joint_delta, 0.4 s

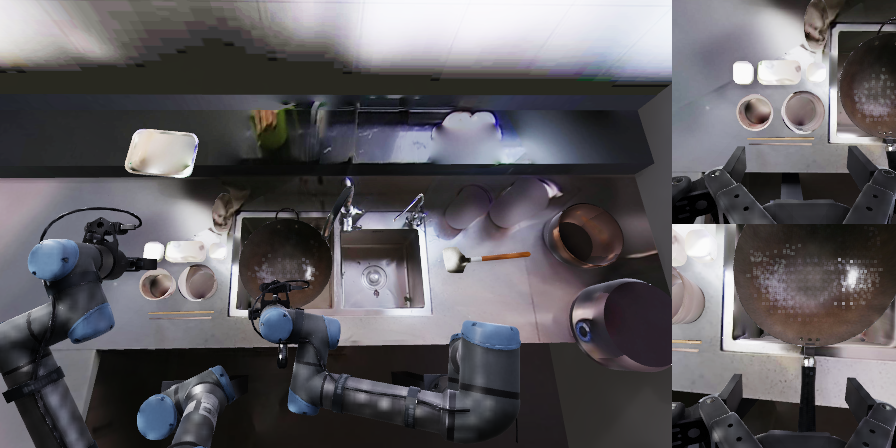R joints -10 -104 -93 -62 79 79, 289 130 222, 21 14 -97, 0 -99 -14, 88. L joints -65 -68 -95 -97 86 24, 389 465 431, 18 -1 -98, 0 -100 1, 88. Camera 169 -23 1413, 32 -4 -95, -2 -100 3

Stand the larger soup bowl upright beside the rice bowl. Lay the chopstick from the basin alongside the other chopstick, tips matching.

done
